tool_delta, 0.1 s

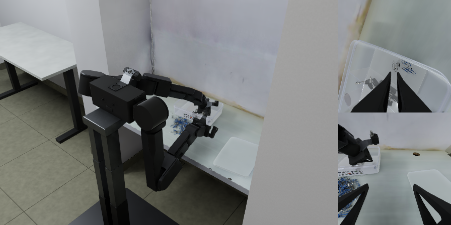R 228 1094 1461, 61 36 71, 76 -1 -65, 99. L 254 1163 1687, 49 84 23, -22 37 -90, 14. Camera 1214, 0 56 83, 100 0 0

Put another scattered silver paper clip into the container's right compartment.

R500500500500500500499 L493488453499502500502
